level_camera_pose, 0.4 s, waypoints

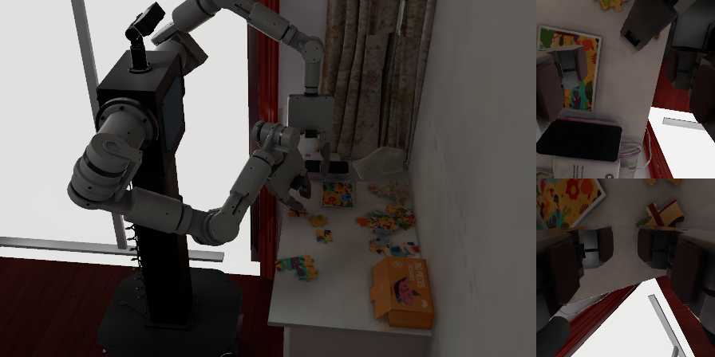R 121 1253 1690, 32 86 39, -57 50 -65, 39. L 141 1163 1737, 0 98 -20, -100 -1 -3, 102. Camera 1284, 0 56 83, 100 0 0
R530813672532586539443550435039 L535791684500598480400499497102

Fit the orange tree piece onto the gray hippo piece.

R529816670532587538443550435037 L536790684500598480400500497101
